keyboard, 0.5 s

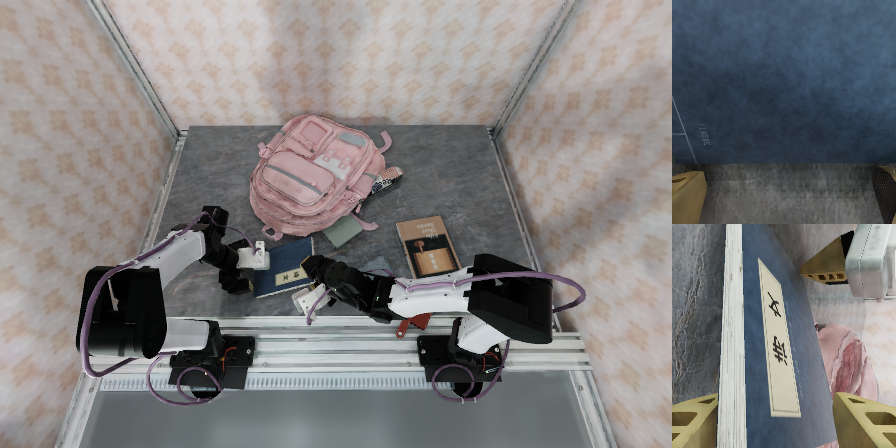R -73 768 292, -70 51 50, -30 -85 44, 50. L -239 836 317, 33 94 4, 11 0 -99, 84. Camera 849, 0 87 49, 100 0 0

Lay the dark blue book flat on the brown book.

R> a15 f1 s7 i6 q13 l6 x10 L> s1 x1
